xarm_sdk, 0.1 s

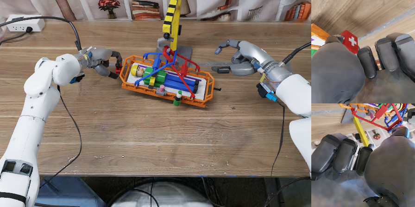R 565 -159 250, 20 75 -62, -96 26 0, 54, tips -40 -138 230, -35 -200 231, -10 -145 132, 11 -149 125, 27 -153 115. L 663 167 88, 1 -39 -92, 100 -1 1, 36, tips -30 143 236, -30 189 236, -4 146 139, 19 148 135, 33 153 123. Camera 38 34 879, 52 -1 -86, -2 -100 0
right.set_servo_cartesian([564.8, -158.8, 250.4, 179.6, 51.3, -105.6])
right.set_gripper_position(490)
right.move_thumb(-39.8, -137.7, 229.9)
right.move_index(-35.0, -199.5, 230.7)
right.move_middle(-9.8, -145.2, 131.8)
right.move_ring(10.7, -148.8, 125.1)
right.move_little(26.9, -153.2, 115.1)
left.set_servo_cartesian([663.0, 166.6, 88.1, 179.2, 23.2, 89.3])
left.set_gripper_position(324)
left.move_thumb(-29.9, 143.0, 235.7)
left.move_index(-30.0, 188.7, 236.1)
left.move_middle(-3.9, 145.8, 139.0)
left.move_ring(18.5, 147.7, 135.1)
left.move_little(32.7, 152.6, 122.8)

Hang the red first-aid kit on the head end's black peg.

right.set_servo_cartesian([564.9, -158.7, 250.3, 179.7, 51.4, -105.6])
right.set_gripper_position(505)
right.move_thumb(-39.7, -138.2, 229.8)
right.move_index(-34.8, -198.9, 230.7)
right.move_middle(-9.8, -145.2, 131.7)
right.move_little(26.9, -153.3, 115.1)
left.set_servo_cartesian([661.8, 164.3, 87.0, 179.4, 23.2, 89.3])
left.set_gripper_position(0)
left.move_thumb(-29.9, 143.0, 235.8)
left.move_middle(-3.8, 145.7, 139.1)
left.move_little(32.7, 152.7, 122.8)
